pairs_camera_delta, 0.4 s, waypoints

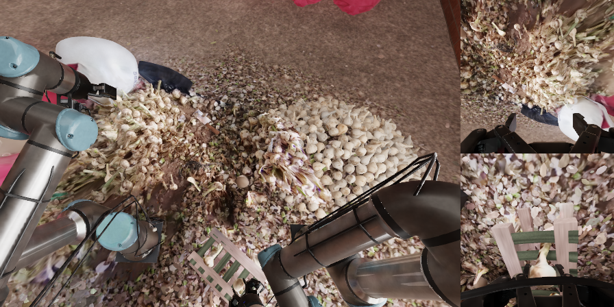R 36 471 799, -19 9 98, -76 62 -21, 43. L -421 -185 742, 0 0 100, -100 -1 0, 87. Camera 1130, 0 -50 -87

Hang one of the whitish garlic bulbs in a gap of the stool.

R: position x=+4 y=+13 z=+15 rotation rx=+0.2 ry=+0.3 rz=+0.1 grip=-40
